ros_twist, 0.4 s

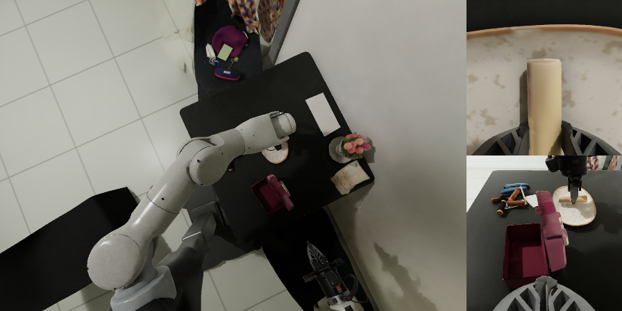R 455 -98 206, 0 87 -50, 100 0 0, 0. L 553 334 27, 10 1 -100, 6 100 2, 19. Camera 316 275 940, 4 6 -100, 91 -42 1

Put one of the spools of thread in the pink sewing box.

right_twist: {linear: {x: 0.000, y: 0.000, z: 0.000}, angular: {x: 0.00, y: 0.00, z: 0.00}}
right_gripper: {position: 0.000}
left_twist: {linear: {x: 0.001, y: 0.002, z: 0.001}, angular: {x: 0.01, y: 0.01, z: -0.01}}
left_gripper: {position: 0.034}
